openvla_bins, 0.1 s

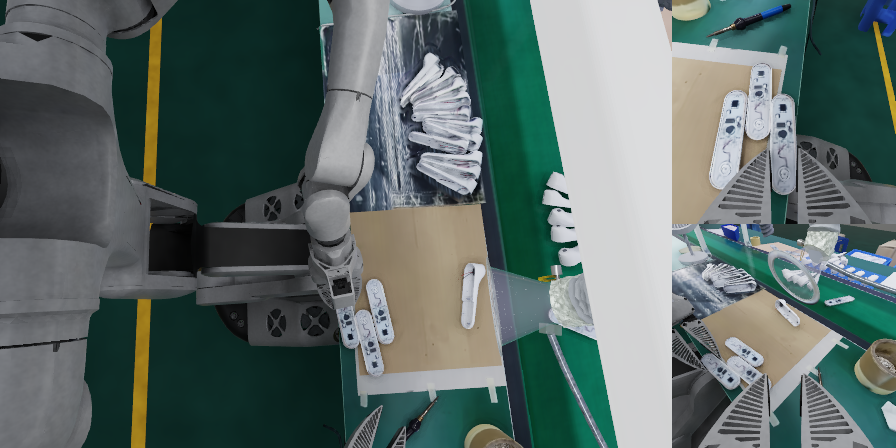R 89 348 639, 46 -38 80, 76 64 -13, 42. L 14 168 808, 10 63 77, -98 20 -4, 33. Base. Camera 845, 0 -20 -98

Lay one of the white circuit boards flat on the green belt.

128 128 128 128 128 128 90 125 127 125 128 127 128 63 128 128 128
